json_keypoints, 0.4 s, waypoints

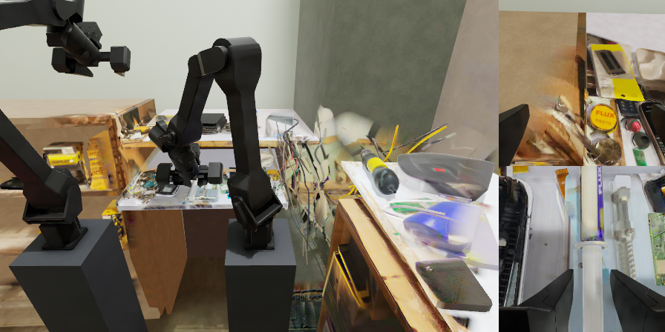R 260 -22 24, 53 -3 -85, -2 -100 2, 26. L 354 215 336, 79 1 -62, 3 -100 1, 86. Camera -431 -188 465, 88 0 -48, 0 -100 0
{"right": {"points": [196.9, -18.8, 125.9, 260.7, 0.9, 23.6, 259.9, -45.0, 24.6]}, "left": {"points": [259.1, 213.1, 410.4, 355.1, 161.8, 337.1, 352.0, 267.8, 335.7]}}

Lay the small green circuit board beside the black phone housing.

{"right": {"points": [198.6, -25.5, 167.2, 262.1, -5.7, 64.7, 261.3, -51.9, 65.7]}}
